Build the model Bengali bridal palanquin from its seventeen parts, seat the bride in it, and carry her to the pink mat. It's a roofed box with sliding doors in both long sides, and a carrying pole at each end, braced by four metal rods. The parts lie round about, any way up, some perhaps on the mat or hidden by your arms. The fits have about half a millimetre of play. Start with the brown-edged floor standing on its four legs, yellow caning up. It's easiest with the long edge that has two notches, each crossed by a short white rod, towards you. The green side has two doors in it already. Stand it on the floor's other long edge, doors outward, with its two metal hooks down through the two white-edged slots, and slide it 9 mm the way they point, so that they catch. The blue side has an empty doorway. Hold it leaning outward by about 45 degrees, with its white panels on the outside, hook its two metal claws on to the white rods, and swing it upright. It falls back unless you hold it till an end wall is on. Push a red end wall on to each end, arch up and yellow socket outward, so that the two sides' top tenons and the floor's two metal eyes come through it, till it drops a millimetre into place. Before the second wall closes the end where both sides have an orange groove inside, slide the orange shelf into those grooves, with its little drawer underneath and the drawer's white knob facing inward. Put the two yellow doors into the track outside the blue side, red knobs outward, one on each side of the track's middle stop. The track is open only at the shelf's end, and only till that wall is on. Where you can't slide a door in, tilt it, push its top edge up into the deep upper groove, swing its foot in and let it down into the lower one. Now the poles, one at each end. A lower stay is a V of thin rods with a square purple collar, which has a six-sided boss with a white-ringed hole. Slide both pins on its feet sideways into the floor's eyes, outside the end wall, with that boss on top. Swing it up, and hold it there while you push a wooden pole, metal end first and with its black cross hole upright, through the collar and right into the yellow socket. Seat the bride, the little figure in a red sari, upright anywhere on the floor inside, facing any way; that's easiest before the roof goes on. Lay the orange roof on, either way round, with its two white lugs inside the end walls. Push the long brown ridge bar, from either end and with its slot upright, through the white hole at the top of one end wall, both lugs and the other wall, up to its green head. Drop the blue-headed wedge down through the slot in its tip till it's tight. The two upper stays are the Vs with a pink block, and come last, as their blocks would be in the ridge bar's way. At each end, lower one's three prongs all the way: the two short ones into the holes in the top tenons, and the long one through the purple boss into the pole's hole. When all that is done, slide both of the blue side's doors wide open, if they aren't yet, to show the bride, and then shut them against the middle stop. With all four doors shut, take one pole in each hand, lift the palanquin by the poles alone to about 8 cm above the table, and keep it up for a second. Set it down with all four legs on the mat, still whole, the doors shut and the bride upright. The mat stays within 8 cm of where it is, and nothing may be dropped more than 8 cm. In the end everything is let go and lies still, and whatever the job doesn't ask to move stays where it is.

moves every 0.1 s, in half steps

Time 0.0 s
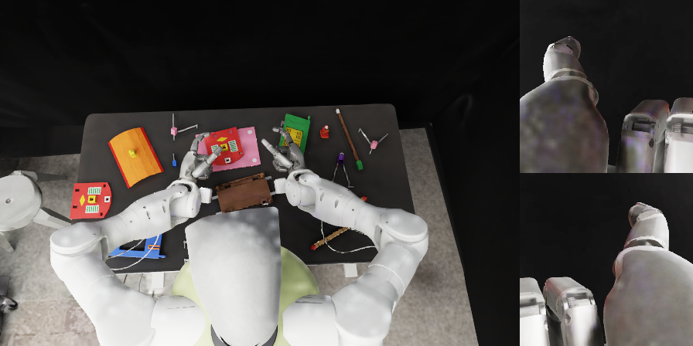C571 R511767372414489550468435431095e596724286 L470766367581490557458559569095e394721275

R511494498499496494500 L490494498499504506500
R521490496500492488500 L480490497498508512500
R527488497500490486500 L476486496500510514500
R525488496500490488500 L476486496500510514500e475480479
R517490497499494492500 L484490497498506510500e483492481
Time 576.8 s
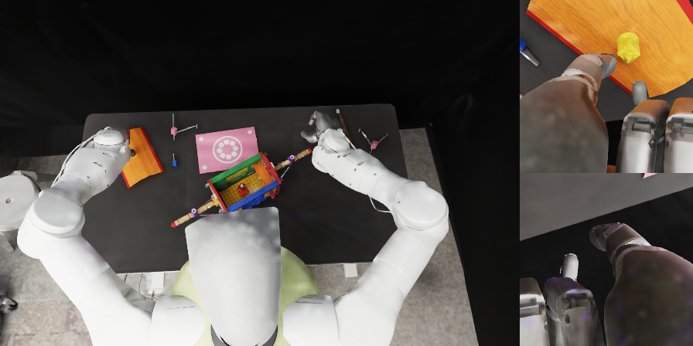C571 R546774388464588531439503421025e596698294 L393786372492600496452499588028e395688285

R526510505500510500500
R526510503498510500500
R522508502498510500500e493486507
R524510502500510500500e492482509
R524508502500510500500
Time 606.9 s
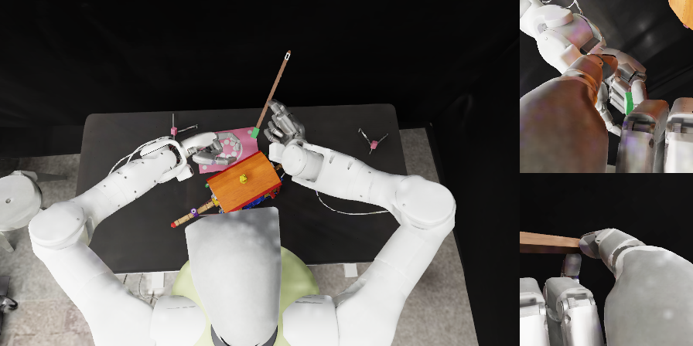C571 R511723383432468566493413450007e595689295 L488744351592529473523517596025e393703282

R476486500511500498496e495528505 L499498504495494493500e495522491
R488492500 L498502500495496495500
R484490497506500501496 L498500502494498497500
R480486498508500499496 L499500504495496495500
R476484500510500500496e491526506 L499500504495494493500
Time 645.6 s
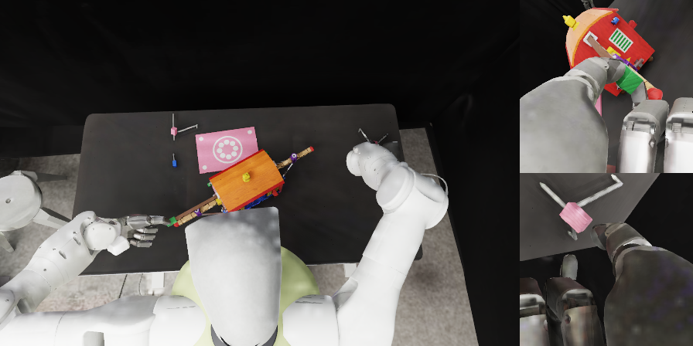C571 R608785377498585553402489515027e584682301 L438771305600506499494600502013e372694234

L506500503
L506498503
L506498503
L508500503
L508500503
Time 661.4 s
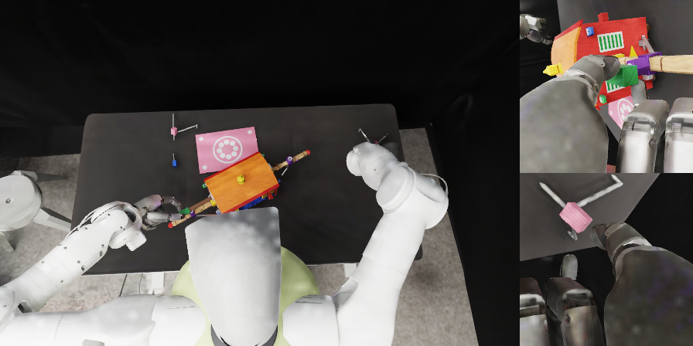C571 R608785377498585553402489515027e584682301 L446769311580559486462567564021e372694235

L506500503
L506500503
L506500503
L506500503
L506498503
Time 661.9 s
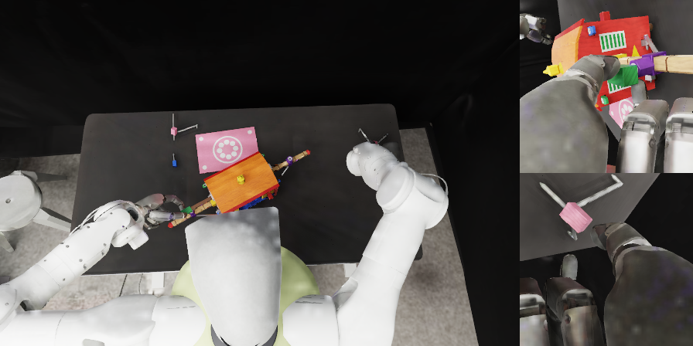C571 R608785377498585553402489515027e584682301 L448769312580559486462567564021e372696236

L506498501
L508500501
L508500503
L506500503
L506500503
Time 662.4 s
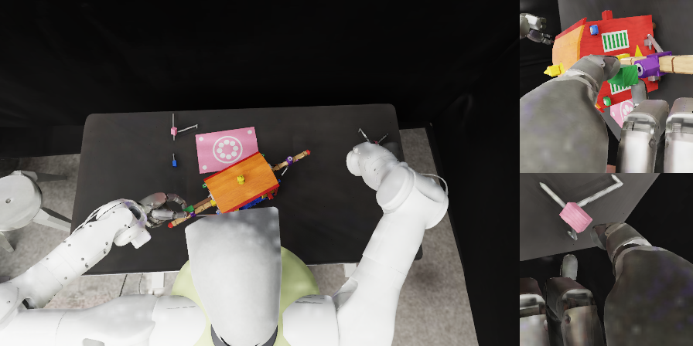C571 R608785377498585553402489515027e584682301 L449769313580559486462567564021e372697237

L506500503
hold
hold
hold
hold
L504498501
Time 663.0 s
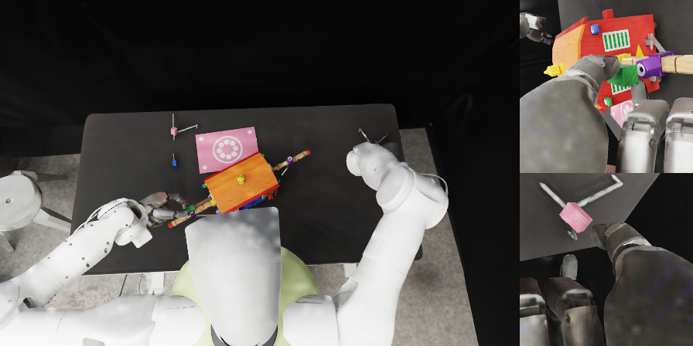C571 R608785377498585553402489515027e584682301 L450769313580559487462567564021e373697238

L506498503
L506498503
L506500503
L508500503
L507500505
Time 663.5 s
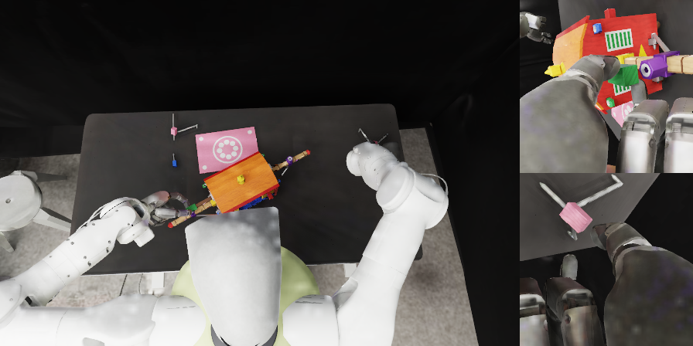C571 R608785377498585553402489515027e584682301 L452769314580559487462567564021e373698239

L505500505
L506500503
L506498503
L506498503
L506500503
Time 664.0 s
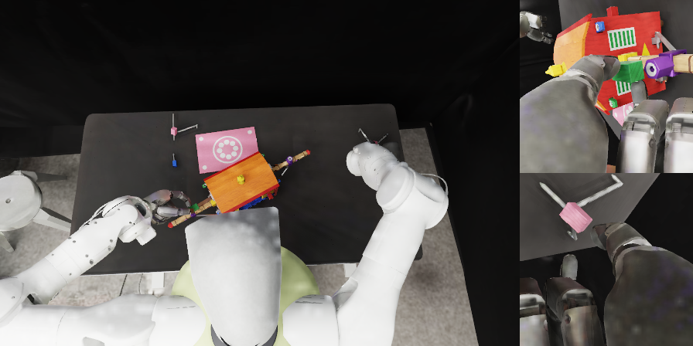C571 R608785377498585553402489515027e584682301 L453769315580559487462567564021e373699240

L508500503
L508500503
L506500503
L506500503
L506500503
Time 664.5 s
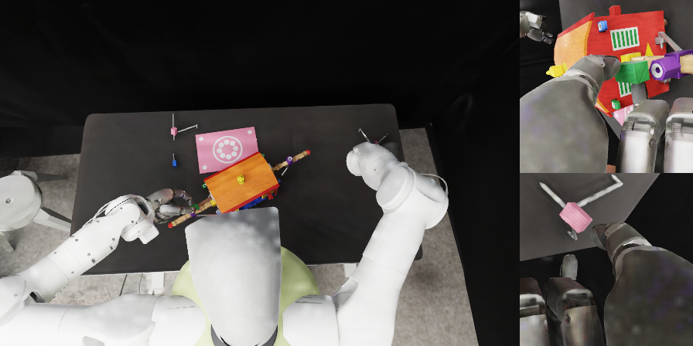C571 R608785377498585553402489515028e584682301 L455769316580559487462567564021e373701241

L506500503
L506500503
L506500503
L506500503
L506500503
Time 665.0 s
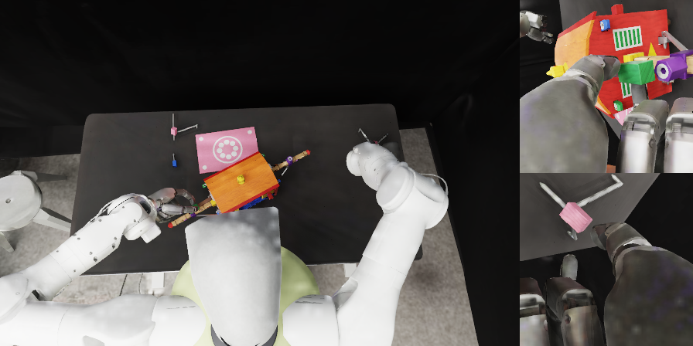C571 R608785377498585553402489515028e584682301 L456769317580559487462567564021e373702242

L506500503
L505500505
L506500503
L506500503
L506500503
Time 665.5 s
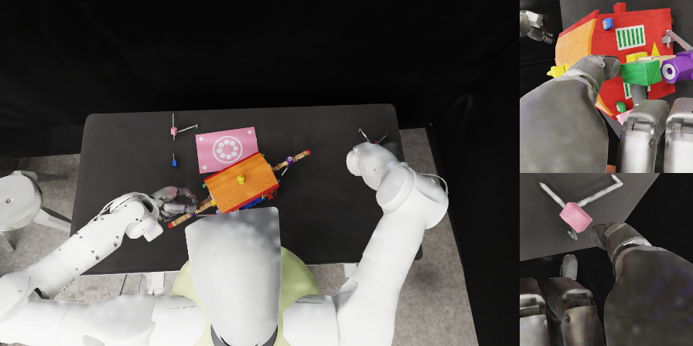C571 R608785377498585553402489515028e584682301 L457769318580559487462567564021e374703244

L508500503e500494512
L508500503e502494513
L505496507
L504500503
L506500503
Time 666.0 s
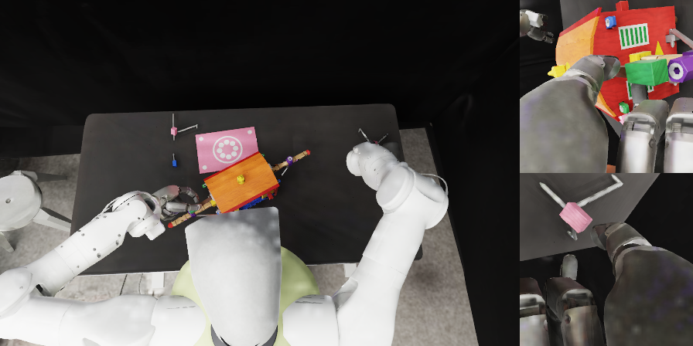C571 R608785377498585553402489515028e584682301 L459769319580559487462567564021e374703245

L508500503
L508500503
L506500503
L504500503
L506500503
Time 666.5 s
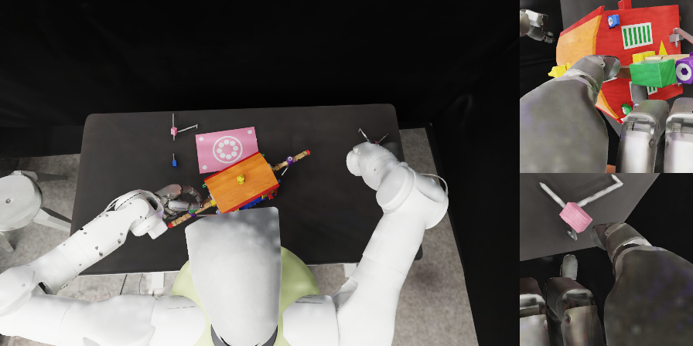C571 R608785377498585553402489515028e584682301 L460769320580559487462567564021e374703247

L508500503
L508500503
L504500503e500492510
L504500503e500490510
L505498505
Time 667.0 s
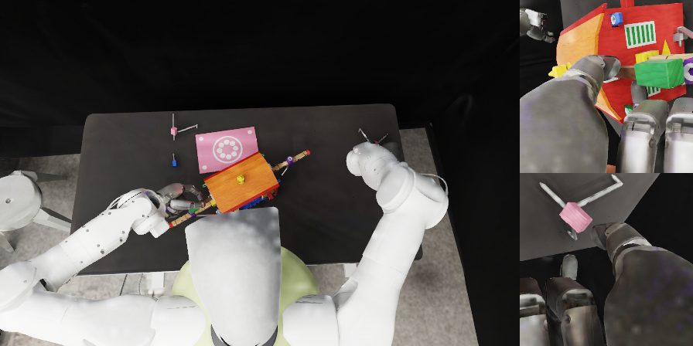C571 R608785377498585553402489515028e584682301 L462769320580559487462567564021e375703249

L508500503
L508500503
L506500503
hold
hold
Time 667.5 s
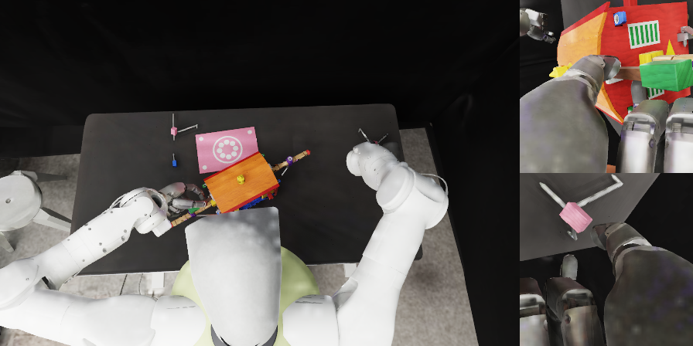C571 R608785377498585553402489515028e584682301 L463769321580559487462567564021e375704250

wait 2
L498500502489496492500
L495498503476494484500
L493498503473494481500
L494500501475494481500
L494502499475494481500
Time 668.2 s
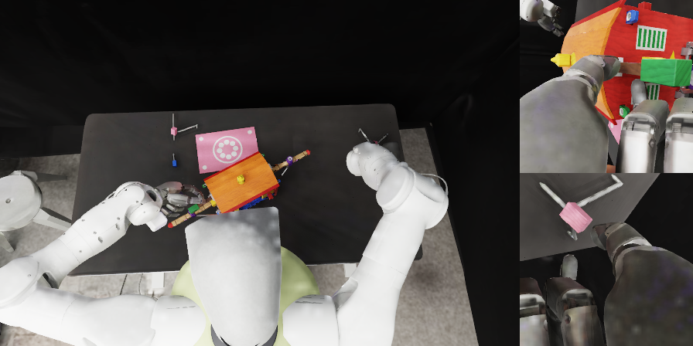C571 R608785377498585553402489515028e584682301 L462769322589542481470583546021e376704252

L495502495473496481500
L497502493473496481500
L497504495473494481500e503492515
L495504495473494481500e503490517
L494500497475494481500
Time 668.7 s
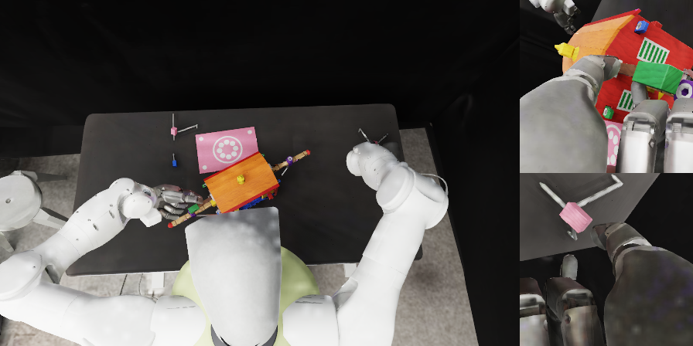C571 R608785377498585553402489515028e584682301 L460769320595520478485596522021e377704254

L497502495473494481500
L497504493473494479500
L495504493486496487500
L495502493
L495500493e499482506
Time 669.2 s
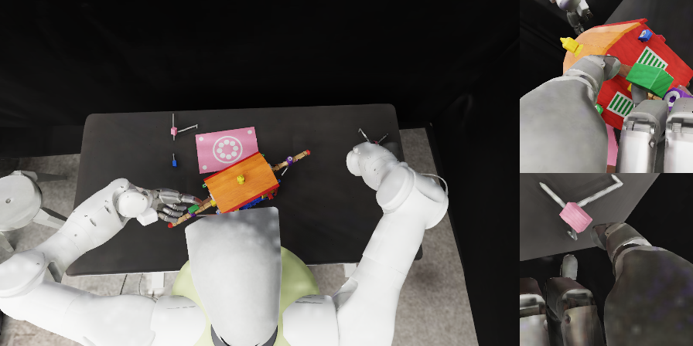C571 R608785377498585553402489515028e584682301 L459770319598506480495600507021e377705255

L495500493498500500500e499480508
L494498497
L495500495
L495500495
L495500495
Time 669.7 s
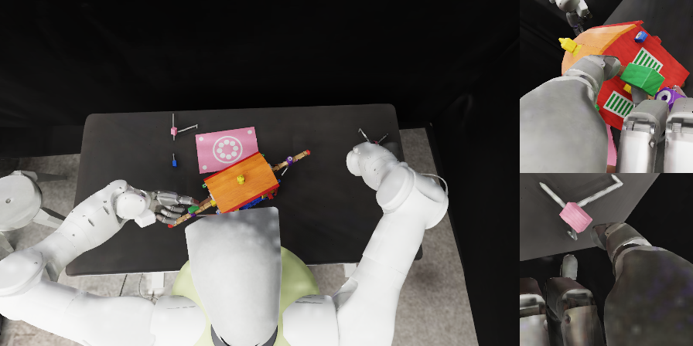C571 R608785377498585553402489515028e584682301 L458769318598506480495600507021e377703255

L495500495
L495500493e499486504
L495502493e499484506
L494498497
hold
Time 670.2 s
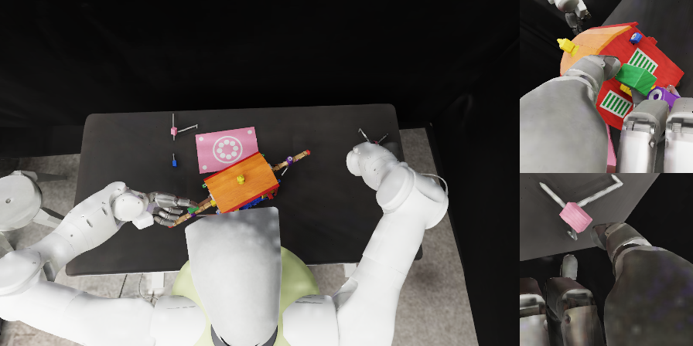C571 R608785377498585553402489515028e584682301 L456770317598506480495600506021e376700255

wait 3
L498500498
L496500497
hold
L498500500498500500478
L498500500498500500478
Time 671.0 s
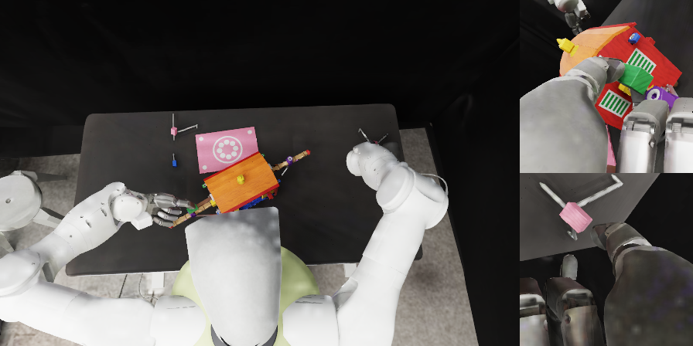C571 R608785377498585553402489515028e584682301 L456770316598506480495600506014e376700255

L500500498500500500489
L500500498500500500489
L500500500500500500489
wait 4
L498498502500504500490
L495498503498510502490
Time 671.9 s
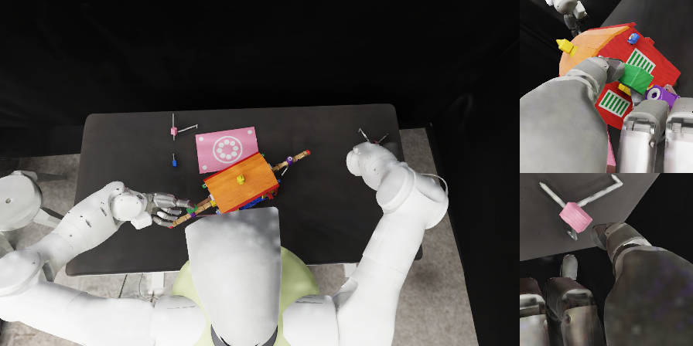C571 R608785377498585553402489515028e584682301 L456770316597506478495600506014e376700255

L497498506498510502490
L499498504
hold
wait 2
L504500503
L506500503
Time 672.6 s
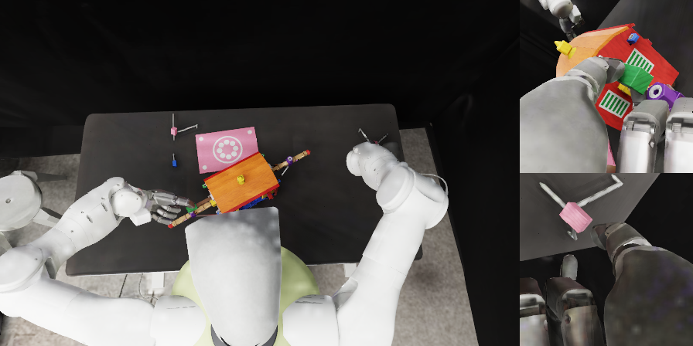C571 R608785377498585553402489515028e584682301 L456769317596506474495600505014e377700257

L505502505
L504502503
L504500503e504484513
L506500503e505482517
L505500505
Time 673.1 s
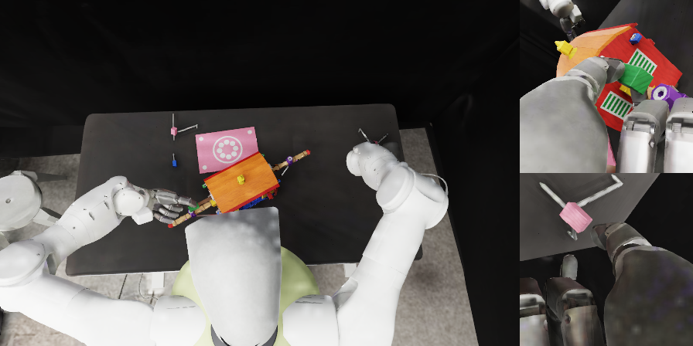C571 R608785377498585553402489515028e584682301 L457769317596506474495600505014e378698260

L505500505
L508500503
L508500503
L505500505e505482517
L505500505e507480519
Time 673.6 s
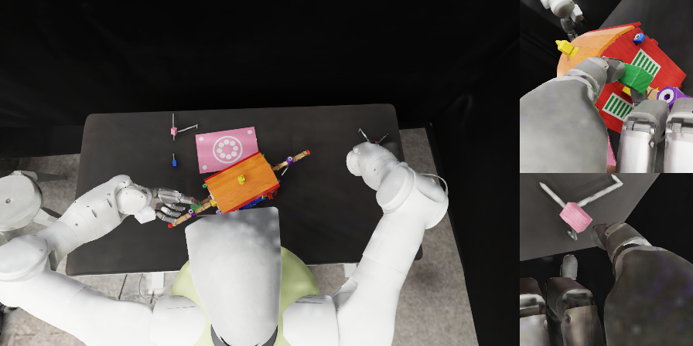C571 R608785377498585553402489515028e584682301 L458770318596506474495600505014e379697262

L500500500
L500500500
hold
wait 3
L500500500502500502490
L500500500504498503490
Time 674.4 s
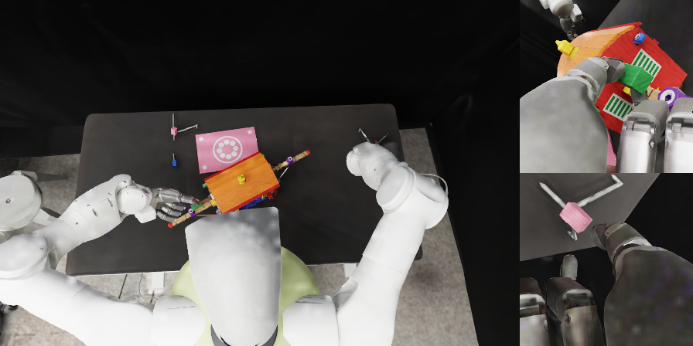C571 R608785377498585553402489515028e584682301 L459769319596507474494600506014e379696263

L498502500504498503490
L498502502503498505490e501484504
L502502502e504482511
L506500503
L508500503
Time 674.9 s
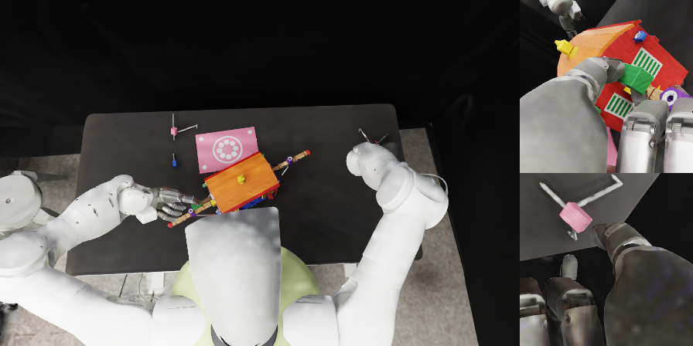C571 R608785377498585553402489515028e584682301 L459769319596509475492599507014e379693264

L506502503
L506502503
L506500503e509482518
L506500503e511480520
L505500505
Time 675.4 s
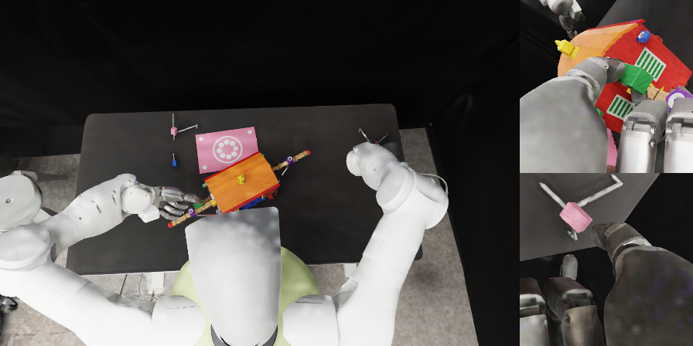C571 R608785377498585553402489515028e584682301 L461769320596509475492599507014e381691267

L506500503
L506502503
L506502503
L506500503e509484516
L506500503e511480518
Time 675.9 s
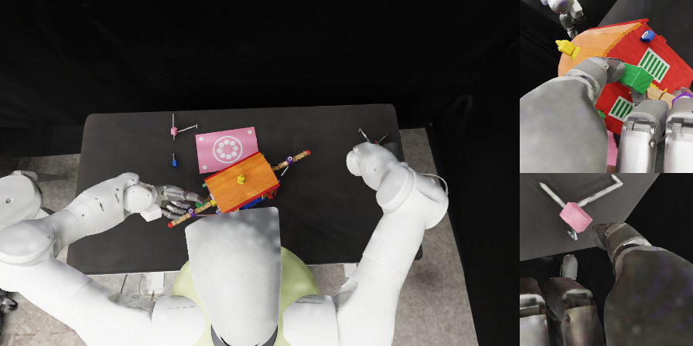C571 R608785377498585553402489515028e584682301 L462770321596509475492599507014e382689270

L505500505
L506500503
L506502503
L506502503
L506500503e510488514
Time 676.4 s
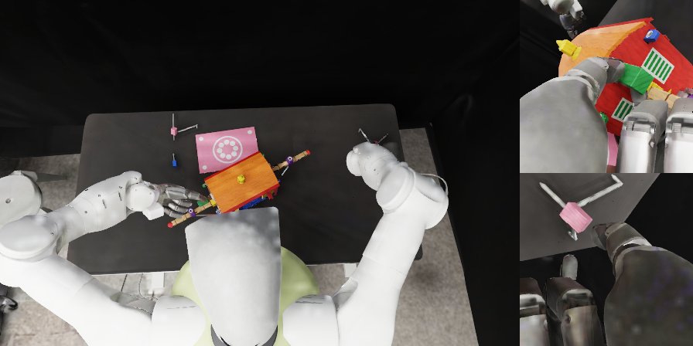C571 R608785377498585553402489515028e584682301 L464770322596509475492599507014e384688272

L506500503e511484516
L506500503
L506500503
L506500503
L508502503
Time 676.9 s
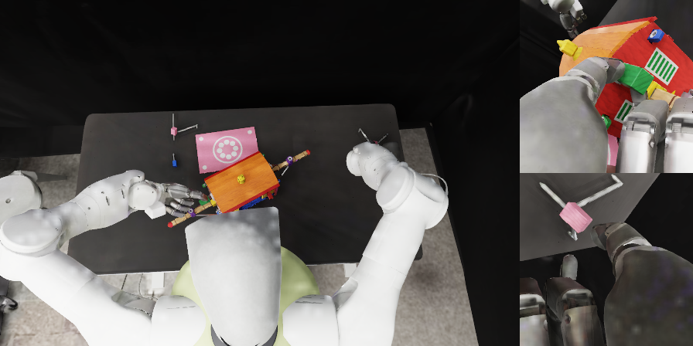C571 R608785377498585553402489515028e584682301 L465770323596509475492599507014e386686275

L506502503
L506500503e510490512
L506500503e512488512
L506500503
L506500501
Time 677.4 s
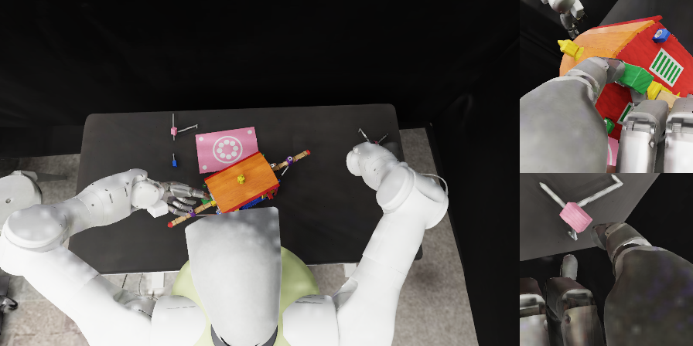C571 R608785377498585553402489515028e584682301 L467770323596509475492599507014e388685277

hold
L500500500
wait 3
R499506504 L500500500500500500517
R499512508 L500500500500500500517
R497516506 L500500500500500500513
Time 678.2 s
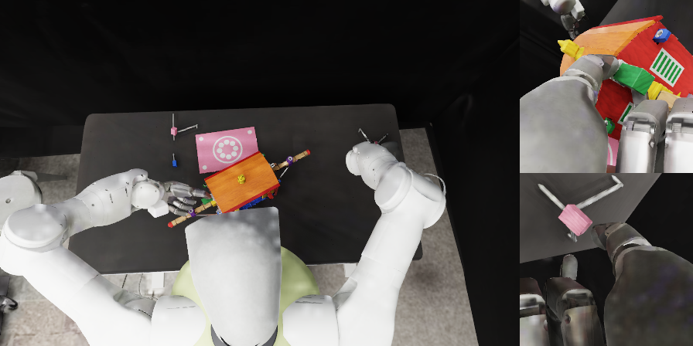C571 R608786378498585553402489515028e584684301 L467769323596510475492599508025e388685277

R497512504
R499510506
R499510506e480510511
R497512504e478508510 Le509490508
R497508506 Le508490510
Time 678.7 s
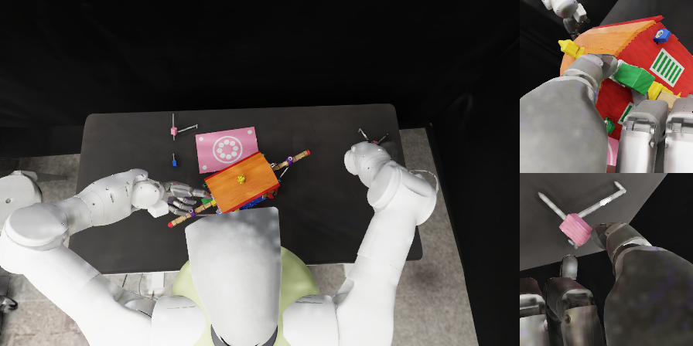C571 R608789379498585553402489515028e581686303 L467769323597509476492599508026e388684278

R497508504
R497508504
R499508504 L498500500
R499506504500502500500 L498500498
R497506504 L498500498
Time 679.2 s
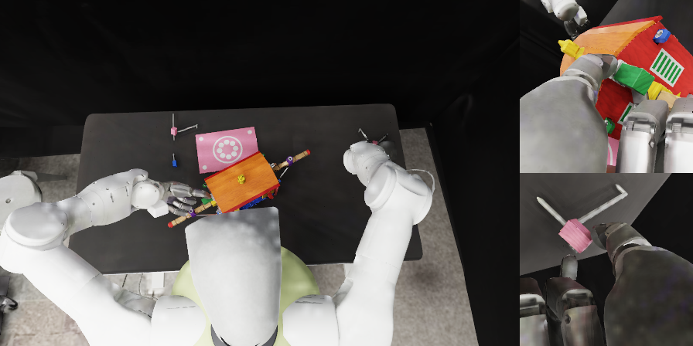C571 R608790380499585553402489515028e579689304 L467769323596510476492599508026e389684278

R499506504
R500506502e483506507 L498500500
R500508502e483504507
R499506504
R500506502
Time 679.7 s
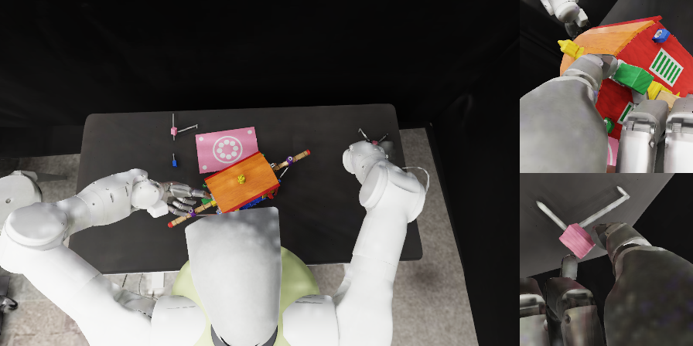C571 R608792381499585553402489515028e577690305 L466769323596510475492599508026e389684278

R499506504 Le507492505
R499506504 Le507492507
R498504502498500500472
R498502500498500500472
R500502500500500500489
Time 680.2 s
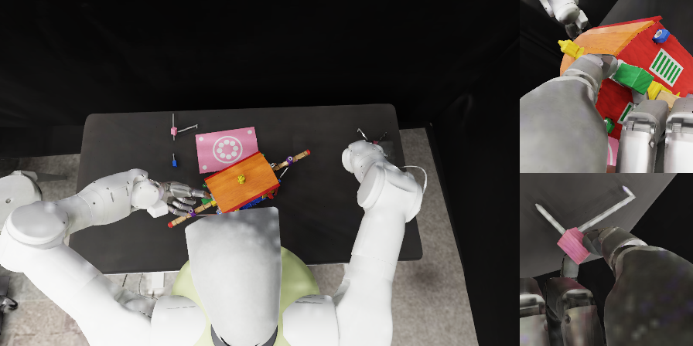C571 R608793382499585552402490516014e576691305 L466769323596510475492599508026e389683278

R500502500500500500489
R500502498500500500489
hold
hold
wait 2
R498488500 L491498503
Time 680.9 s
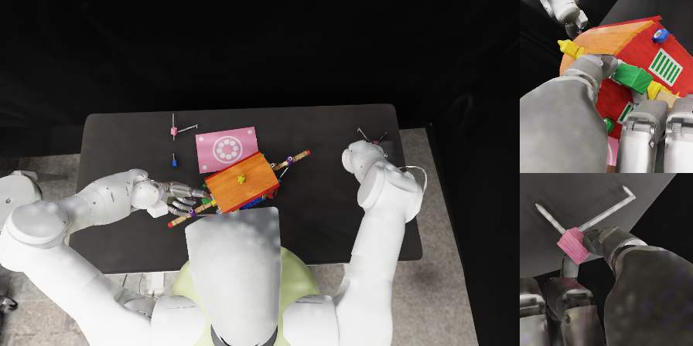C571 R608792382499585552402490515014e576691305 L466769323596510475492599508026e389683278

R498476500 L484496507
R500470502 L482496509
R502470502 L482496509
R502476502500498500490 L487496506
R500488500500490500490 L484496509502502502500
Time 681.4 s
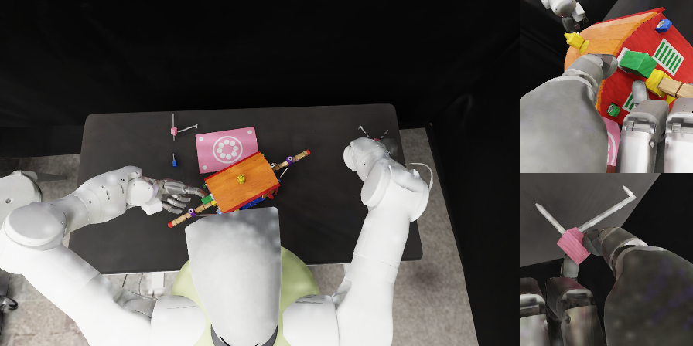C571 R607787382498585552402489514014e577685304 L462768325596510475492599508026e389682278

R500496498500484500490 L478498512
R501496496502484498490 L475498514504502503500
R499496496502484498490e500490498 L475498514505504505500
R500496498500486500490e496492501 L480498511506502503500e507490505
R498498498500476498490 L486504512512508510500
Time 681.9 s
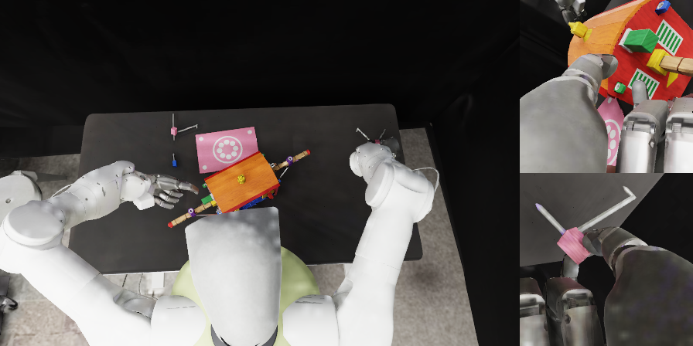C571 R607786380490585551401490498014e579683303 L456768329595515473488598513026e389681278

R497502493502466498490 L489508514523514518500
R498504489500464498490 L491510517527514521496
R498502489500462498490 L489512516527514521500
R498502489502462498490 L489510516527514521495
R500504490502462498490 L489510516525514521500
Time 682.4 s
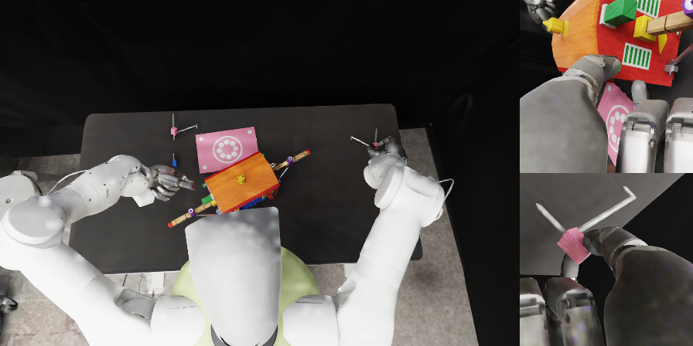C571 R606787377474585546407492464014e583682301 L453771333586540468473588539021e391677279

R500504490500462498490 L489510516525514521500
R500502490500462498490 L489510516526516523500
R498502489500462498490 L491510517527516521495
R498504489500464498490 L491512517527514521495
R498504489500464500490 L489512516525514521500
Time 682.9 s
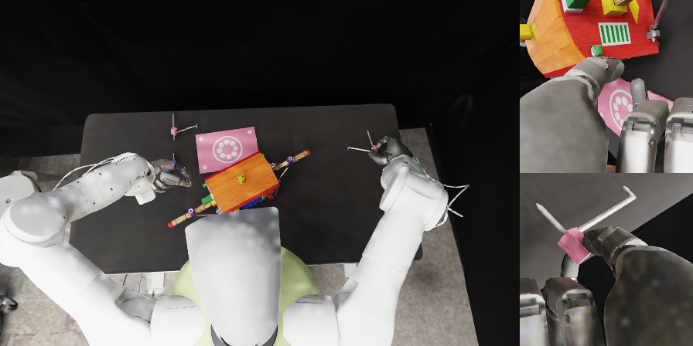C571 R606788374461585535425493434014e587685300 L450775338570564470464569563015e393674280

R498504489500462500490e531520483 L489510516525516521500
R498504489502462498490e536522482 L489510516525516521500
R500502488502464498490 L489510516525516519500
R499502494500478500490 L489512516525518519500
L489512516525520519500
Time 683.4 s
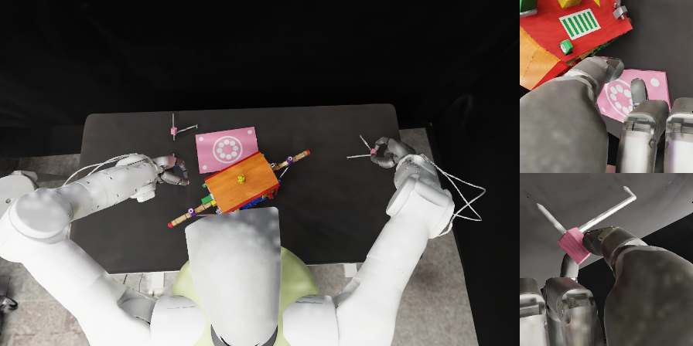C571 R606789372454586523446494416014e592690297 L446778342552582477465545582015e396671282

Re523500484 L491512517525522519500
Re528498481 L489512516523522518500
R504496501 L489512516523522518500
L489512516524522516500
L489512516522524516500
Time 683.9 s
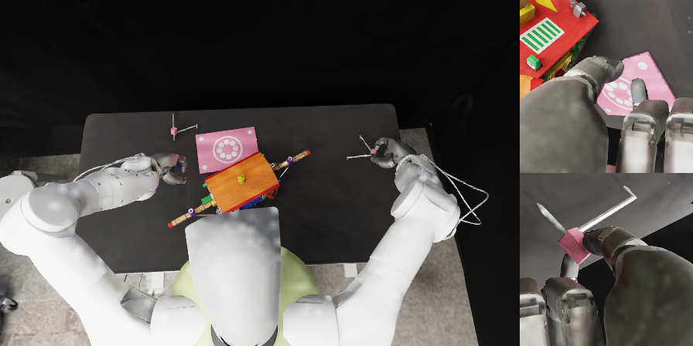C571 R605789372454586523446493416014e594690296 L443781347534593488479520596015e400670285

L489512516519526518500
Re526502482 L489512516520526516500
Re526502480 L489512516520526516500e508508510
L489514514518528515500
L489512514516528513500
